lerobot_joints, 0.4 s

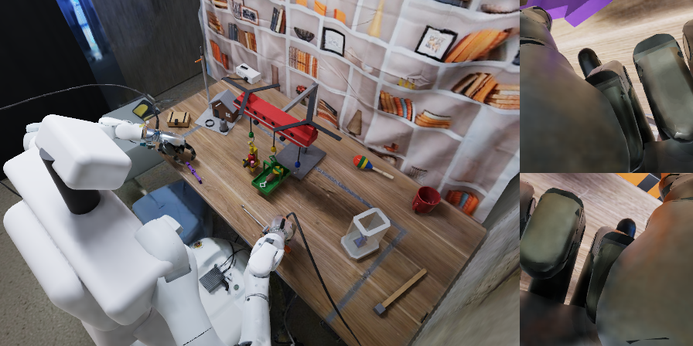R joints -91 -68 -3 -138 -26 -26 17, 382 -181 49, 0 17 -98, -100 0 0, 31, tips -43 -141 242, -42 -183 243, -18 -139 143, 9 -133 147, 29 -139 138. L joints 95 66 -10 -86 9 -44 -8, 352 330 47, -8 -63 -77, 99 -13 0, 32, tips -13 154 232, -15 195 232, 1 151 133, 23 148 131, 42 154 122. Camera -56 -562 1185, 42 43 -80, 72 -70 0
{"right_j1.pos": -91.2, "right_j2.pos": -68.4, "right_j3.pos": -3.0, "right_j4.pos": -137.9, "right_j5.pos": -26.2, "right_j6.pos": -26.4, "right_j7.pos": 17.2, "right_grip.pos": 33, "right_thumb_x.pos": -42.8, "right_thumb_y.pos": -141.4, "right_thumb_z.pos": 242.0, "right_index_x.pos": -42.2, "right_index_y.pos": -183.0, "right_index_z.pos": 242.9, "right_middle_x.pos": -17.8, "right_middle_y.pos": -138.6, "right_middle_z.pos": 143.2, "right_ring_x.pos": 9.4, "right_ring_y.pos": -133.4, "right_ring_z.pos": 147.3, "right_little_x.pos": 29.1, "right_little_y.pos": -138.6, "right_little_z.pos": 138.4, "left_j1.pos": 95.3, "left_j2.pos": 65.6, "left_j3.pos": -10.2, "left_j4.pos": -85.7, "left_j5.pos": 8.7, "left_j6.pos": -44.2, "left_j7.pos": -8.5, "left_grip.pos": 33, "left_thumb_x.pos": -13.4, "left_thumb_y.pos": 154.1, "left_thumb_z.pos": 232.1, "left_index_x.pos": -15.0, "left_index_y.pos": 194.5, "left_index_z.pos": 232.0, "left_middle_x.pos": 1.2, "left_middle_y.pos": 150.7, "left_middle_z.pos": 133.0, "left_ring_x.pos": 22.8, "left_ring_y.pos": 147.7, "left_ring_z.pos": 131.3, "left_little_x.pos": 41.7, "left_little_y.pos": 153.9, "left_little_z.pos": 122.1}

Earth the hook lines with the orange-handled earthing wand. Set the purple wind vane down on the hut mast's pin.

{"right_j1.pos": -86.3, "right_j2.pos": -66.2, "right_j3.pos": -10.9, "right_j4.pos": -135.1, "right_j5.pos": -29.4, "right_j6.pos": -26.5, "right_j7.pos": 15.9, "right_grip.pos": 33, "right_thumb_x.pos": -42.8, "right_thumb_y.pos": -141.4, "right_thumb_z.pos": 242.0, "right_index_x.pos": -42.2, "right_index_y.pos": -183.1, "right_index_z.pos": 242.9, "right_middle_x.pos": -17.8, "right_middle_y.pos": -138.6, "right_middle_z.pos": 143.2, "right_ring_x.pos": 9.4, "right_ring_y.pos": -133.4, "right_ring_z.pos": 147.3, "right_little_x.pos": 29.1, "right_little_y.pos": -138.6, "right_little_z.pos": 138.4, "left_j1.pos": 90.1, "left_j2.pos": 62.7, "left_j3.pos": -4.3, "left_j4.pos": -84.9, "left_j5.pos": 13.0, "left_j6.pos": -43.6, "left_j7.pos": -6.8, "left_grip.pos": 33, "left_thumb_x.pos": -13.4, "left_thumb_y.pos": 154.1, "left_thumb_z.pos": 232.1, "left_index_x.pos": -15.0, "left_index_y.pos": 194.5, "left_index_z.pos": 232.0, "left_middle_x.pos": 1.2, "left_middle_y.pos": 150.7, "left_middle_z.pos": 133.0, "left_ring_x.pos": 22.8, "left_ring_y.pos": 147.7, "left_ring_z.pos": 131.4, "left_little_x.pos": 41.7, "left_little_y.pos": 153.9, "left_little_z.pos": 122.1}
